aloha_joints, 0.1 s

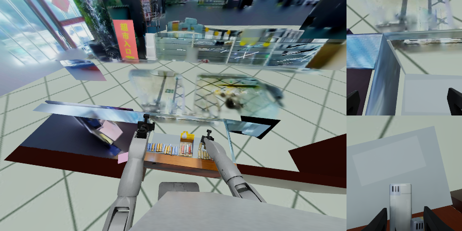R joints -5 -12 15 62 -45 -32 -31, 543 -263 30, 39 -15 -91, -35 -94 0, 37. L joints -6 10 0 -97 0 39 0, 596 293 277, 79 9 -61, -2 -99 -17, 89. Torso joints -30. Base. Camera 160 60 1003, 58 1 -81, 1 -100 -1
[-0.102, 0.169, -0.009, -1.689, 0.000, 0.684, -0.006, 0.99, -0.087, -0.201, 0.266, 1.078, -0.779, -0.564, -0.536, 0.41, -0.030, 0.000, 0.000, 0.000]

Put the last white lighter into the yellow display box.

[-0.102, 0.169, -0.009, -1.689, 0.000, 0.684, -0.006, 0.99, -0.089, -0.201, 0.266, 1.078, -0.778, -0.563, -0.534, 0.43, -0.030, 0.000, 0.000, 0.000]
